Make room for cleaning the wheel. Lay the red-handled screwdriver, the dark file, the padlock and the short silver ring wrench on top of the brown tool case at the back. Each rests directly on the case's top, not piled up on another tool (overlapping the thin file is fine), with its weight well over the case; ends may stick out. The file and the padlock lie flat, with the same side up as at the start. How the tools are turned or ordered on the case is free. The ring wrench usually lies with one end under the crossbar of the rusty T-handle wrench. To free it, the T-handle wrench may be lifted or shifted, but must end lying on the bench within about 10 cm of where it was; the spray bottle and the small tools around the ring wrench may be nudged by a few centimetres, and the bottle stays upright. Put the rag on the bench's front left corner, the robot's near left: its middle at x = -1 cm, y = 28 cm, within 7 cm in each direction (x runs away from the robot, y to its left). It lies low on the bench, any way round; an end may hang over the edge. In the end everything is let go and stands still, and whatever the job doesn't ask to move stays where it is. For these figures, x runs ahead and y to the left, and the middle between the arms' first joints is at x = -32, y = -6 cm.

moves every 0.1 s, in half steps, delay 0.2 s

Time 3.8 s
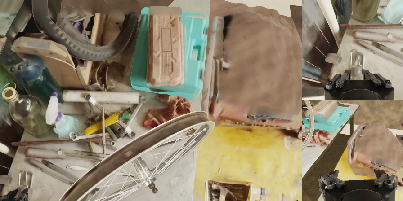C567 R588698263491561579599496514090e564654118 L405726275493587549600503508028e363627170

L530454530498508498490
L517470524e483482541
L508486511e488480528
hold
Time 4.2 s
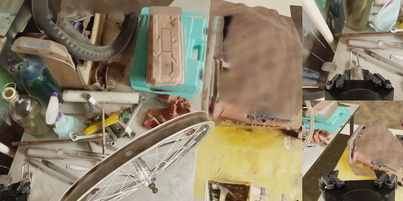C567 R588698263491561579599496514090e564654118 L410718280496588547600502504028e360623177

hold
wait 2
L518486512498504502490
L535472523498508502490
L566452543498522502490
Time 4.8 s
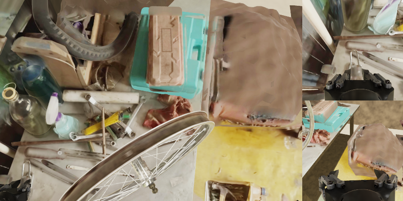C567 R588698263491561579599496514090e564654118 L410717280495589546600504503028e358620184

L585444547495530505490e476444649
L592424554497540508490e485426659
L592412554497546510490
L575408544499540506490
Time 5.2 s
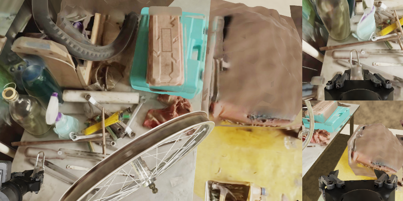C567 R588698263491561579599496514090e564654118 L424709287501590543599505487028e355615201

L558406541503534506490
L543412531502526502490
L534412528502522502490
L526414529502520502490
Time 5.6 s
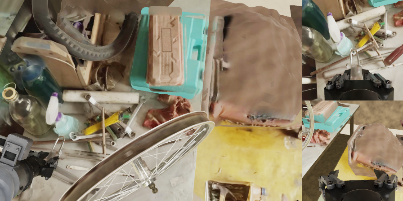C567 R588698263491561579599496514090e564654118 L439690294508592539591509460028e357600220

L516408532503518504490e542324512
L515398550505516505490e559320506
L522402558503514504490
L539416581502512502490
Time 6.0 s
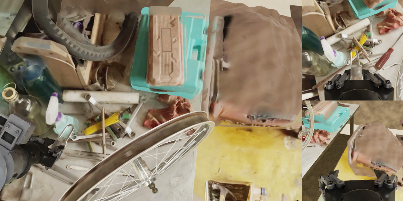C567 R588698263491561579599496514090e564654118 L446673299514592537584509447028e364576226

L550426604502512502490e601386557
L562460615498508502490e619404585
L561480625
L565504622498502502490
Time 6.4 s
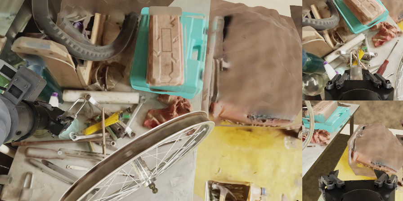C567 R588698263491561579599496514090e564654118 L457660316516592536579509439028e382553236

L567512624e620480599
L567522624e626488592
L565524622500500500490
L565532618
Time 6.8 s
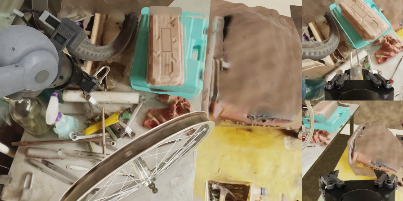C567 R588698263491561579599496514090e564654118 L471662339516593534578509438028e405548255

L567532620e608538578
L570536618504502497490e606544570
L569536620507502495490
L565540618507502495490
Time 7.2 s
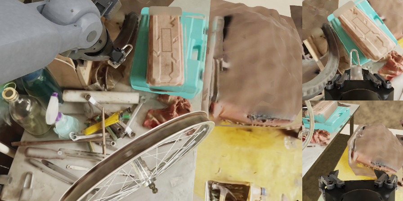C567 R588698263491561579599496514090e564654118 L487669360518593533577508437028e425555271

L572540613509506493490
L576542611511508490490
L571546609513508488490
L568554602513508488490
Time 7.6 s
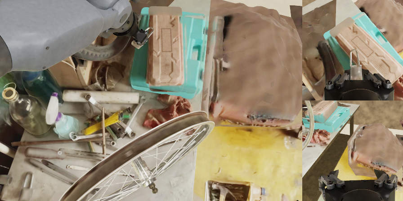C567 R588698263491561579599496514090e564654118 L501678382524590537574507434028e441571282

L566556596513508488490
L548560574511506490490
L530562556509504493490
L509546533506500497490e517578504
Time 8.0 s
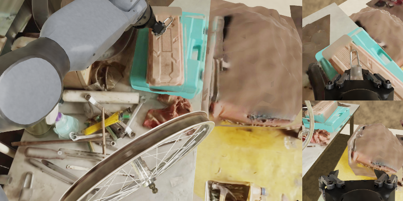C567 R588698263491561579599496514090e564654118 L516691398535584541570506429028e452593289

L498530518
L501508508
L497508505
L496508501500500500514
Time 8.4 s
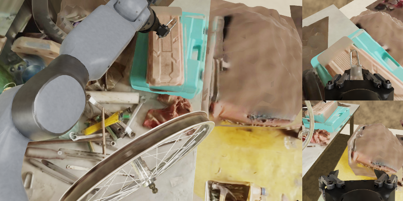C567 R588698263491561579599496514090e564654118 L517697402536583543570506429028e456605290

L496508501500500500514
L496506499500500500512
L496504501500500502505
L498504498
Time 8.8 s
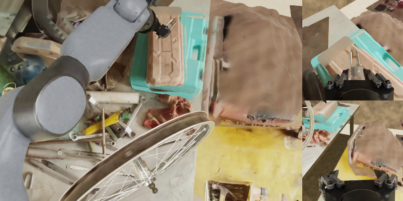C567 R588698263491561579599496514090e564654118 L517698403536582543570506429040e456606290

L498504498
L498504498
L498504498
L498504498
